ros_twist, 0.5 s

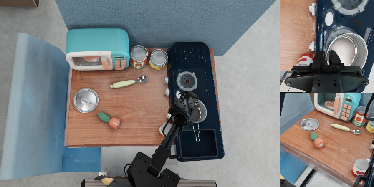R 314 -194 96, 2 -11 -99, 16 -98 11, 8. Camera 147 3 911, 26 -6 -96, 2 -100 6

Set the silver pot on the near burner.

twist: {linear: {x: 0.001, y: 0.001, z: -0.009}, angular: {x: -0.03, y: -0.02, z: -0.04}}
gripper: {position: 0.000}
